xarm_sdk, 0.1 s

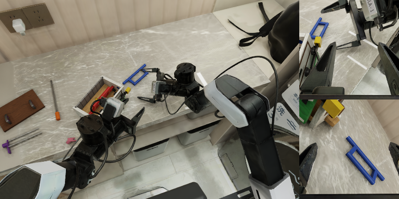R 509 -101 60, 55 81 -20, 70 -33 63, 100. L 386 -36 134, 62 -75 -22, -77 -64 3, 60. Camera 81 10 675, 49 -16 -85, -31 -95 0
right.set_servo_cartesian([509.4, -100.9, 60.0, 107.3, -48.8, 132.5])
right.set_gripper_position(843)
left.set_servo_cartesian([385.6, -36.3, 134.4, 170.8, -77.4, -41.1])
left.set_gripper_position(506)

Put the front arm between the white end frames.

right.set_servo_cartesian([520.8, -108.4, 57.3, 112.9, -52.9, 123.7])
right.set_gripper_position(850)
left.set_servo_cartesian([404.8, -62.7, 126.8, 169.7, -79.5, -40.1])
left.set_gripper_position(502)
